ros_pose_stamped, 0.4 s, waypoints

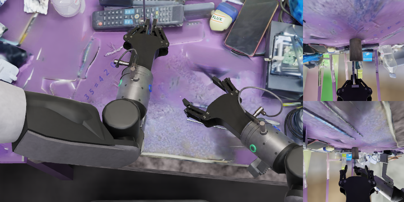R 393 -104 134, 69 52 -50, -60 80 0, 69. L 531 0 162, 93 -17 -33, 18 98 -1, 6. Camera 151 9 851, 30 -1 -95, -1 -100 1
right_pose: {position: {x: 0.3932, y: -0.1038, z: 0.1336}, orientation: {x: -0.272, y: 0.822, z: 0.160, w: 0.475}}
right_gripper: {position: 0.0691}
left_pose: {position: {x: 0.5312, y: 0.0003, z: 0.1616}, orientation: {x: 0.070, y: 0.811, z: -0.056, w: 0.578}}
left_gripper: {position: 0.0060}

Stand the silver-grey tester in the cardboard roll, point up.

right_pose: {position: {x: 0.3937, y: -0.1046, z: 0.1337}, orientation: {x: -0.272, y: 0.822, z: 0.160, w: 0.475}}
right_gripper: {position: 0.0704}
left_pose: {position: {x: 0.5307, y: 0.0018, z: 0.1532}, orientation: {x: 0.067, y: 0.812, z: -0.055, w: 0.577}}
left_gripper: {position: 0.0000}
